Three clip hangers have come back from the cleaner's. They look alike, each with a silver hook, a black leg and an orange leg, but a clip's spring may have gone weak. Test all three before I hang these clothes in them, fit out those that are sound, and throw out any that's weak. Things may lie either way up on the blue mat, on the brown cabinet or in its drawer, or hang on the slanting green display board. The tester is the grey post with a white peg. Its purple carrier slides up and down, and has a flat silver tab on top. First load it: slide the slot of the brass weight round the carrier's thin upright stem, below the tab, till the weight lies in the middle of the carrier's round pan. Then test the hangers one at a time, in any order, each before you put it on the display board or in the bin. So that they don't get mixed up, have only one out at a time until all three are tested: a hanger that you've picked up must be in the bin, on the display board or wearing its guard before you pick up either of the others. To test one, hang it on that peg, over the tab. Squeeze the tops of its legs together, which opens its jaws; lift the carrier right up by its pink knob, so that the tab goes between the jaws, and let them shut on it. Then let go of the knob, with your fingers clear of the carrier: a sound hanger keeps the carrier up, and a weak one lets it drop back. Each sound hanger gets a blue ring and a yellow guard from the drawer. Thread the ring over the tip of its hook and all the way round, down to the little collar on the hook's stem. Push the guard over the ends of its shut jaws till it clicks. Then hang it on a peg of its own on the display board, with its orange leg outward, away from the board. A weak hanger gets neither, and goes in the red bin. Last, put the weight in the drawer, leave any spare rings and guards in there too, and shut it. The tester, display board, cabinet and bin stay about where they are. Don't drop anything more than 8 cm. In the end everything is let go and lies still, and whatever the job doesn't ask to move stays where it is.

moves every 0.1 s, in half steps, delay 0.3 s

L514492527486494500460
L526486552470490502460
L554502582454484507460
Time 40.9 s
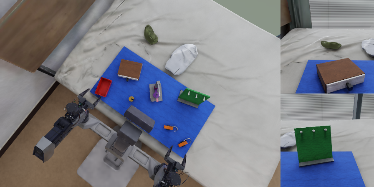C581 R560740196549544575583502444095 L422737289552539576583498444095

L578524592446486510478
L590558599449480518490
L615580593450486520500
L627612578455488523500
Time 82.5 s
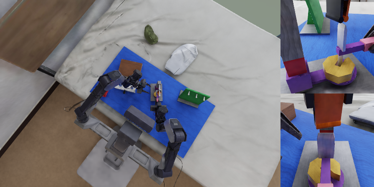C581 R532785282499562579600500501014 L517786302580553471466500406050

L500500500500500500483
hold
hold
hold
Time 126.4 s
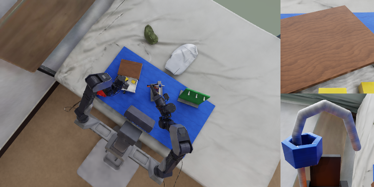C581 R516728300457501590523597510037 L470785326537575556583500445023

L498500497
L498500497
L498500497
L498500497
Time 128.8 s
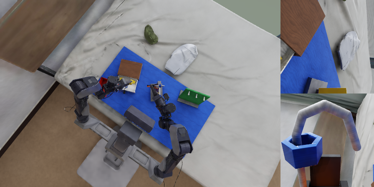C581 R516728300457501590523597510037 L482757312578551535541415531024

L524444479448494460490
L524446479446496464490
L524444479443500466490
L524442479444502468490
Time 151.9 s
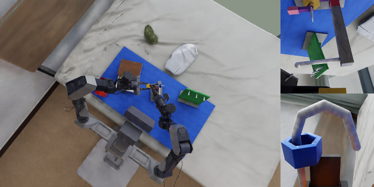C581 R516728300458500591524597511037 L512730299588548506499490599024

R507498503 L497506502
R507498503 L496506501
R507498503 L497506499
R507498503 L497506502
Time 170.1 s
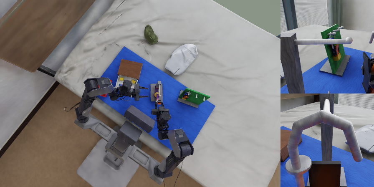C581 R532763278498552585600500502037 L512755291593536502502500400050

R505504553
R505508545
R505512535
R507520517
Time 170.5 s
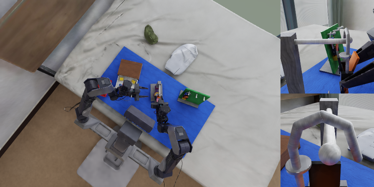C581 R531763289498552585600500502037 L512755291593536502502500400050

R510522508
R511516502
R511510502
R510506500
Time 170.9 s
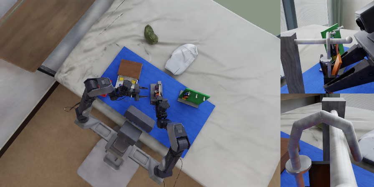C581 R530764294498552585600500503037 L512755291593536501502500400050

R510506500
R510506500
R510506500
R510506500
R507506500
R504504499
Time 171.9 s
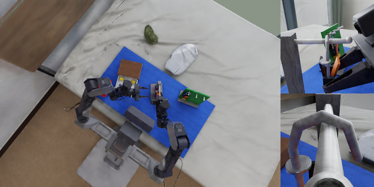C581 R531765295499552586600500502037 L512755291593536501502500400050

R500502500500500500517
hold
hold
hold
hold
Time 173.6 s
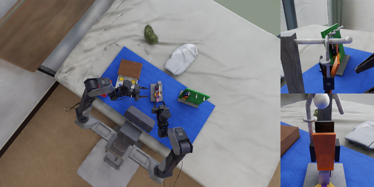C581 R532769277499556583600499502055 L512755291593536501502500400050

hold
hold
hold
R500512522500500500481 L530500501
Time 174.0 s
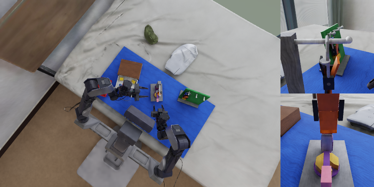C581 R532777271499562579600500502055 L512755291593536501502500400050

R501526543500502500481 L560500502
R501532548500502500489 L580498503
R499532537 L584500498
R498530533 L568504500
R498526533 L552510498
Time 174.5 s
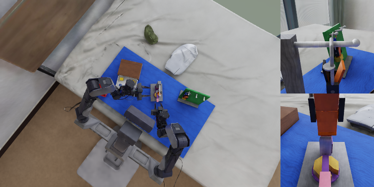C581 R532779276499561579600500502037 L518755293593537502502500400050

R498518518 L540514499
R499510506 L539516497
R499504503 L525510497
L511504495
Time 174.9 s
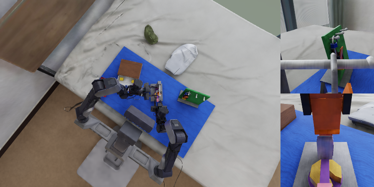C581 R532784282499561579600500501037 L530756293593537502502501400050

L505498497
L503496498
L503496498
L504496499
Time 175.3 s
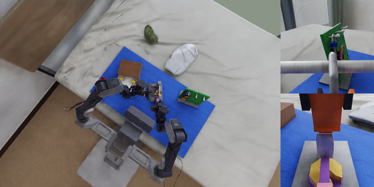C581 R532785282499562579600500501037 L534758293593537502502500400050

L503496498
L502496499
hold
L503498498
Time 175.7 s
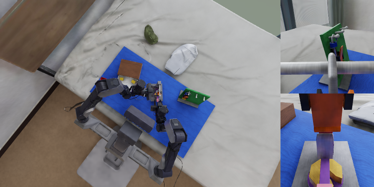C581 R532785282499562579600500501037 L534758293593537502502500400050

L504496499
L502498499
L502496499
R500500500500500500463 L499496503500500500460
R500500500500500500463 L496496505498500501460
R499500498498500501478 L498496504500500500463
R500500500500500500487 L500498500500500500481
R500500500500500500487 L502496499500500500482
R500500500500500500487 L502494499500500500483
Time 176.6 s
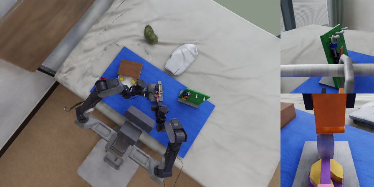C581 R532785282499562579600500502014 L534757293593537502502500400019

L502494499500500500483
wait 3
R500488500 L500504500
R500478500 L500510500
R500474500 L500508500
R497468499 L502506499
R498464501 L502504499
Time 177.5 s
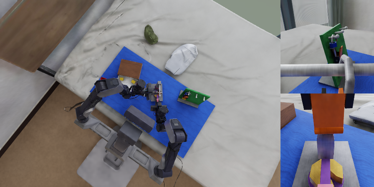C581 R532785282499562578600500502014 L534757293593537501501500400018

R499462503 L502504499
R499470503 L501504497
R498478501 L499506498
R498484501 L499506498
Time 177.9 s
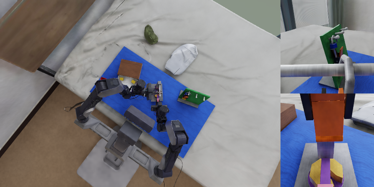C581 R532782282498563578600500502014 L534757293593537502502500400018

R498486501 L502504499
R498486501 L502504499
R498486501 L501504497
R498488501 L499506498
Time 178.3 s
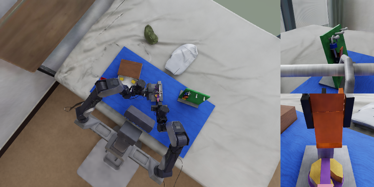C581 R532781282498563577600500502014 L534757293593537502502500400018

R498490501 L499506498
R498492501 L502504499
R498492501
R498492501 L502504499
R498494501 L499506498
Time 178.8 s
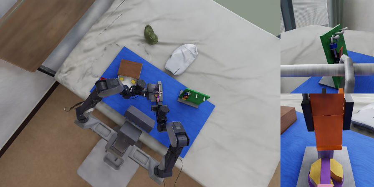C581 R532780282498563578600500502014 L534757293593537502501500400018

R498494501 L499506498
R498496501 L499506498
R500496500 L501504497
R500496500 L501504497
R500496500 L501504497
R498496501 L500504500
R498496501 L500504500
L499504498
R498496501 L499506498
L501504497
hold
L501504497
L500504500
L501504497498500501535
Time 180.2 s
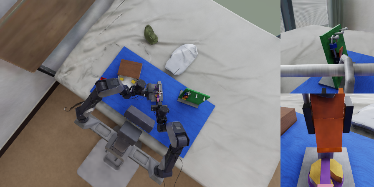C581 R532779282499563578600500502014 L534757293593536501501500400018

L500504493498500501535
L501502494500500500527
L500496500501500497507
R500502500 L501496502
R500506500
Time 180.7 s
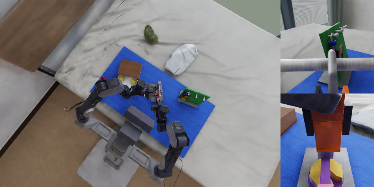C581 R532779282499563578600500502014 L534758293593537501501500400045

R500506500
R500506500
R500506500
R500506500
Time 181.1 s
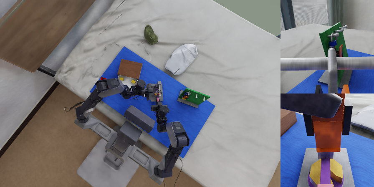C581 R532779282499562578600500502014 L534759293593537501501500400051

R500506500
R500506500
R502504499
R502504499
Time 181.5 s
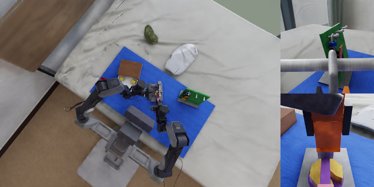C581 R532779282499562578600500502014 L534758293593537502502500400051

R502504499
R502506499
R502506499
R502506499
R502504499
R502504499500500500527
R502504499500500500527
R501508497497500499521
R499510496
R499510496
R498510494
R498510494
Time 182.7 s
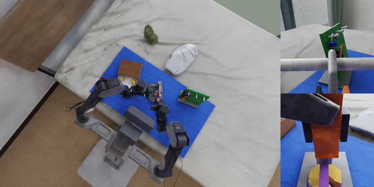C581 R533778283500560580600500501039 L534758293593537502502500400051

R498510494
R499510496
R498496480
R499482464
R499472450
R499466450
R498470448
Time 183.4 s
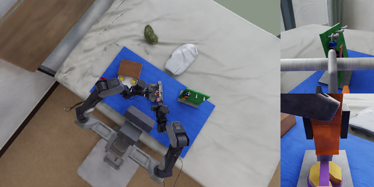C581 R533778282499561579600500501039 L534758293593537502502500400051

R499474450
R499486467
R499496484
R498504494
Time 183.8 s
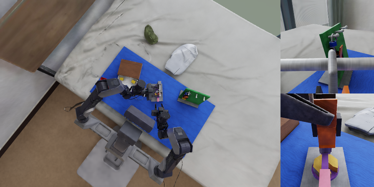C581 R533772272499561579600500501039 L534758293593537502502500400051

R497506495
R497508495
R497508495
R497506495
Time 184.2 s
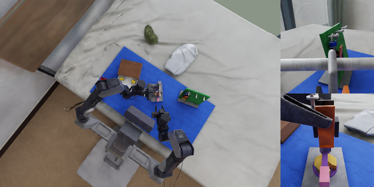C581 R533770270499561579600500501039 L534758293593537502502500400051

R497508495
R497508495
R498508494
R498508494
R498508494
R498508494
R495490518510498500518 L500494507488500501460
R493470543523498501518 L499488513476500500460
R494460555527498501510 L502488513484500499462
R494466555526498499500 L502490513499498498480
R495482532517498500500 L502492506502500499483
R495500511 L502492503501500497483
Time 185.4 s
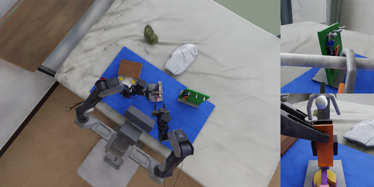C581 R533765275499552585600500501056 L534758293593538497501490401019

R497508499 L502490503501500497483
R498506501 L503488501
R498506501 L503490501
R498506501 L502490503
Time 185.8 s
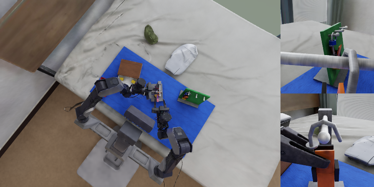C581 R533760280499543590600500501057 L533758293592538497501489401018

R497506499 L502492503
R498506501 L502492503
R500506500 L502492503
R498506501 L502492503
R500506500 L504492502
R500506500 L504494502
R500506500 L501496502
R500506500
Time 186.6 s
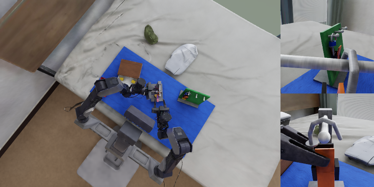C581 R532760280499543590600500501057 L533758293592538497501489401018

R500506500
R500506500
R500506500
R500506500
R500504500
hold
R501506523506500498500
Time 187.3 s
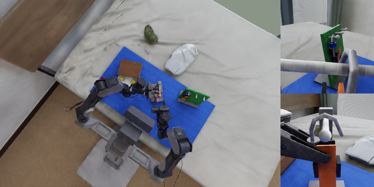C581 R532761280498543590600500502057 L534757294593537497501489401018

R503508547515500494500
R503514554515500494500
R505522545509500496500
R508520536
R507518532
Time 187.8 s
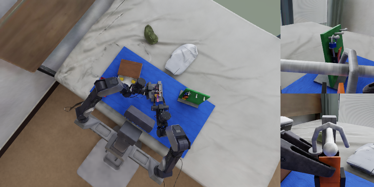C581 R531760286498536593600498503057 L534757294593537497501489401018

R508516529
R508516529
R508512519
R507508507
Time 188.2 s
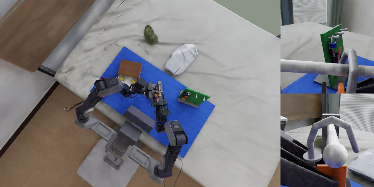C581 R531762292498533594600497503057 L534757294593537497501489401018

R506506501
R507506500
R507504500
R507504500
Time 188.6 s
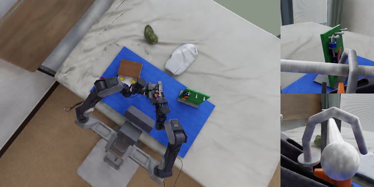C581 R531764295498533594600497503057 L534757294593537497501489401018

R507504500
R508504502
R507504500
R506502501
R506502501
R504502502
R506502501
R506502501
R506502501
R506502501
R504502502
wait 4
